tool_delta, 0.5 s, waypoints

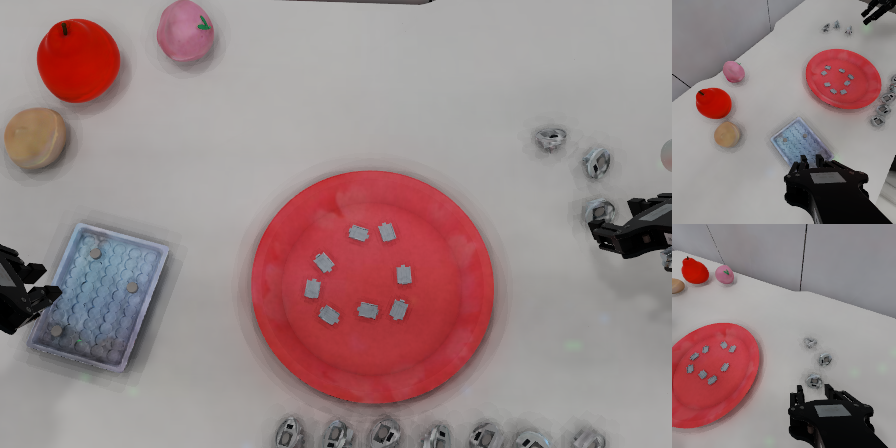R 271 707 281, -26 87 42, 87 3 49, 41. L -256 660 202, 29 93 24, 62 0 -78, 19. Camera 780, 0 93 36, 100 0 0

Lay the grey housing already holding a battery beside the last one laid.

R499512515489497518501 L500500500500500500501
